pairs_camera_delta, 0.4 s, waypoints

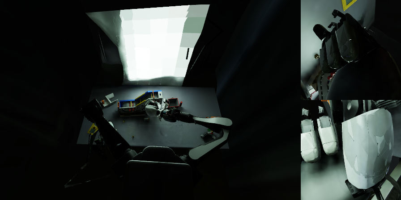R 21 25 1175, 1 -26 97, 100 -3 -2, 12, tips 30 90 71, 33 52 75, 27 73 8, 43 70 -3, 56 69 -17. L -315 264 1207, 14 46 88, -51 -73 46, 38, tips 26 -101 81, 27 -36 83, 22 -72 16, 38 -71 6, 54 -70 -5. Camera 1221, 2 -54 -84

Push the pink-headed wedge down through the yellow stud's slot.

R: position x=-1 y=+3 z=+1 rotation rx=-4.0 ry=+2.6 rz=-4.1 grip=-12 thumb thumb_x=+0 thumb_y=+0 thumb_z=+0 index index_x=+0 index_y=+0 index_z=+0 | L: position x=+0 y=+0 z=+0 rotation rx=-0.1 ry=+0.1 rz=-0.1 grip=-2 index index_x=+0 index_y=-1 index_z=+0 middle middle_x=+0 middle_y=+0 middle_z=+0 ring ring_x=+0 ring_y=+0 ring_z=+0
